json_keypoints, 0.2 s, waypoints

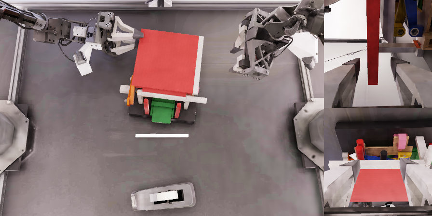R 153 -170 177, 6 34 -94, -99 15 -1, 45. L 248 61 104, -14 -99 -1, -2 1 -100, 34. Camera -161 14 798, 30 -2 -96, -1 -100 1
{"right": {"points": [146.4, -211.8, 289.4, 185.4, -175.3, 177.1, 120.9, -165.6, 176.8]}, "left": {"points": [264.7, 180.1, 105.1, 247.2, 61.7, 76.8, 248.3, 61.0, 130.8]}}

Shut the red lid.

{"right": {"points": [146.3, -211.9, 289.3, 185.5, -175.4, 177.0, 120.7, -165.7, 176.7]}, "left": {"points": [263.1, 182.0, 105.4, 246.2, 63.2, 77.4, 247.2, 63.0, 133.3]}}
